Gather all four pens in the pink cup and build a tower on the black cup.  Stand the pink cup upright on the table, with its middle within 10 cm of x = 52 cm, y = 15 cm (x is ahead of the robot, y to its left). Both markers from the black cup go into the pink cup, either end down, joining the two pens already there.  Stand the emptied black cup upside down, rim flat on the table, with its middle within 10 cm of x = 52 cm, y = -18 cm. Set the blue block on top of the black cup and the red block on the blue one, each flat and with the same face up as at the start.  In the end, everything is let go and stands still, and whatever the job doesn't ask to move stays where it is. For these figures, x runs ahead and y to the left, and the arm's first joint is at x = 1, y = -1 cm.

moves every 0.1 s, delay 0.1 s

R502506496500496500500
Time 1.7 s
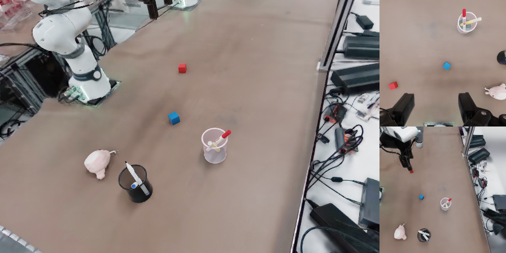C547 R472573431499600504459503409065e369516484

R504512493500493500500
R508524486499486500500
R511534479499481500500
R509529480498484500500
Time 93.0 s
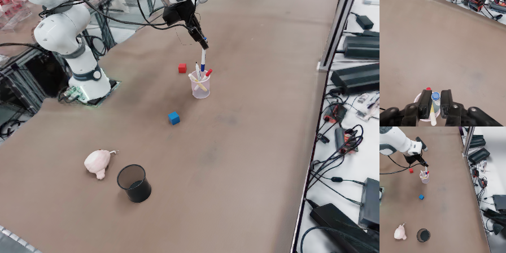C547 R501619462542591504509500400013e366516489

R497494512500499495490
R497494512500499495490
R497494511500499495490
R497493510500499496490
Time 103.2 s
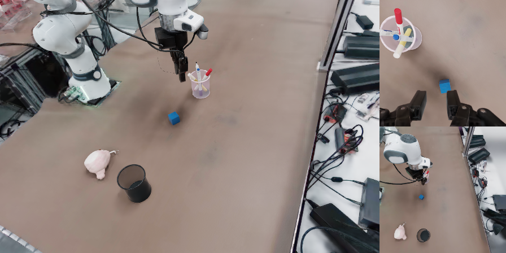C547 R475635437493600499536501407031e378517481

R469498449490494519500
R468497448490493520500
R467497446489493520500
R468496448489494519500
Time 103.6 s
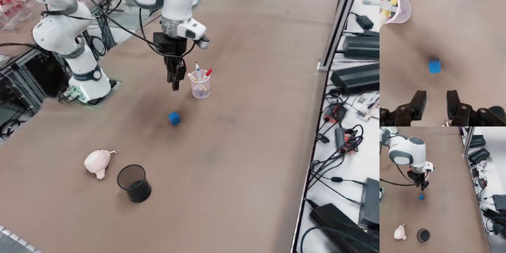C547 R468635426478597491543501410031e383519478

R468496447488494519500
R466495445488494520500
R468494448488494519500
R467493447488494519500
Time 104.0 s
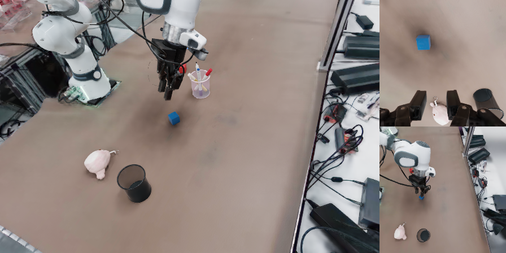C547 R461635414464591481550501414031e388521475

R467492445487493519500
R468491448487494518500
R468490447486494518500
R467490446485493518500
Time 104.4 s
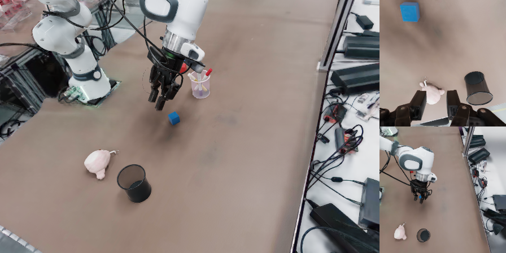C547 R454636402453583470557502418031e392523473

R469489448486494517500
R468489447485494517500
R468488446484493517500
R470488449485494516500
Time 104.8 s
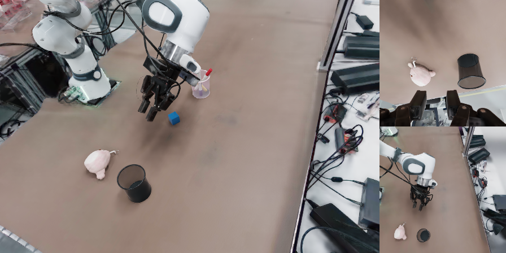C547 R447636390444571457562502422031e396525470

R469488450484494516500
R467488449483493516500
R469488452483493514500
R468489452482494514500
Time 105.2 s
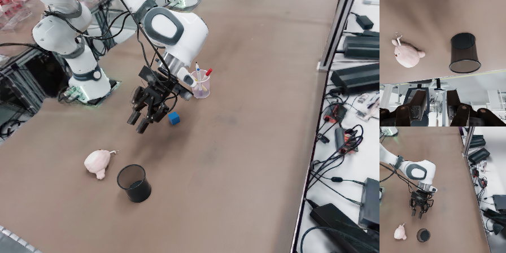C547 R440635378439558446568504427031e399527468

R468489452481493513500
R470489454481494512500
R472499459482494510500
R477507466484495508500
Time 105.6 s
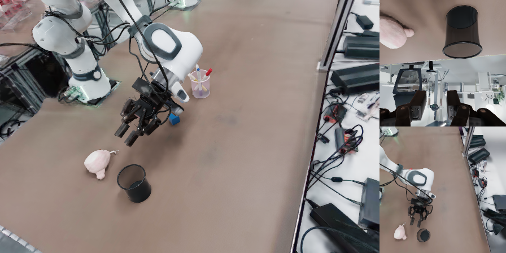C547 R433635366437542435573505432031e402529465

R481511471486496506500
R485512474488496505500
R489508477489496503500
R492505480490497502500
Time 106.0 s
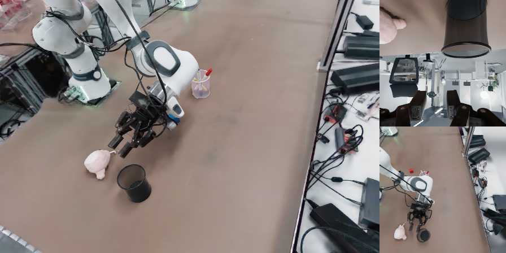C547 R428640361436533431575505434031e406533463

R496503483492497500500
R498501485493497499500
R499500486493497499500
R499500486493498498500
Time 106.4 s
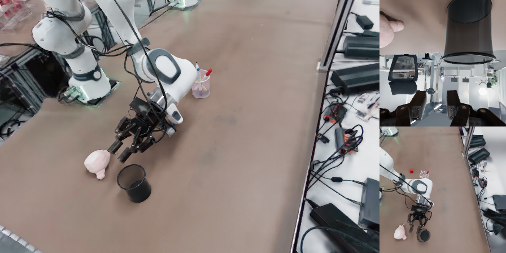C547 R427644359436530429575506434031e409536461

R499501486493498498500
R499501485493498498500
R499499485493498499500
R499496485494498499500
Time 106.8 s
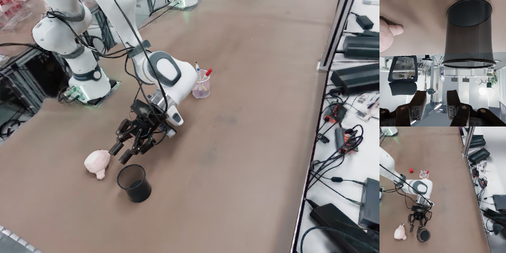C547 R427646359436529429575505434031e410537460

R499494485494498499500
R499492486494498498500
R498492486494498498500
R498492486494498498500
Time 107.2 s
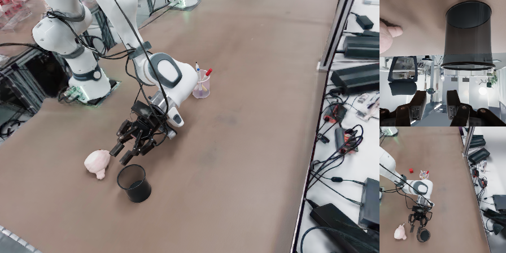C547 R427647359436529429575506434031e411538460

R498492487494498498500
R498492487494498498500
R498492487494498498500
R498492487494498498500
R498492487494498498500
R498493489495498499500
R498495492496498499500
R499497497
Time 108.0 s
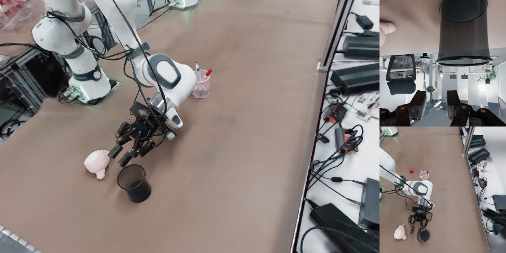C547 R427646356437527427576502435031e411538459

hold
hold
hold
R499510501
R499518501
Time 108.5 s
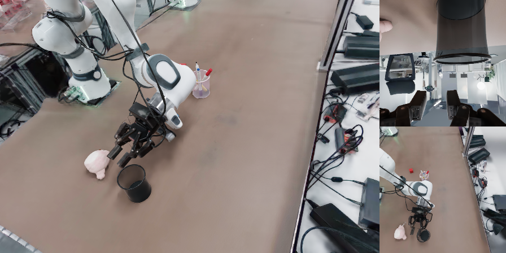C547 R427645355438526427576501435031e411538459

R499522501
R499523501
R500521500
R501517498
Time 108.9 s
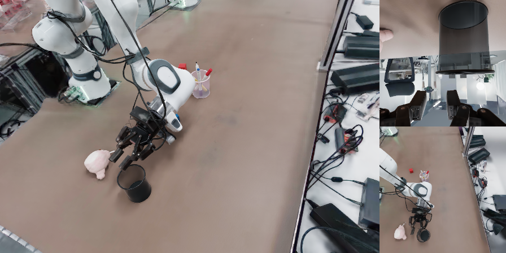C547 R426651356438527426577500436031e413540458

R503513497
R503511497
R503507497
R503507497
